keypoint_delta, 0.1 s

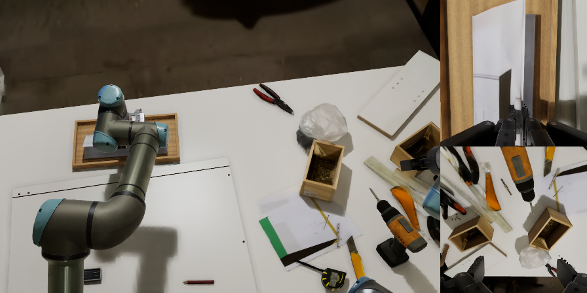R 537 1237 793, -6 87 48, -99 1 -15, 88. L -337 1580 1105, -2 99 15, 10 15 -98, 8. Camera 1654, 0 82 57, 100 0 0

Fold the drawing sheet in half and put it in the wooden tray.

L501528505499499503501502487
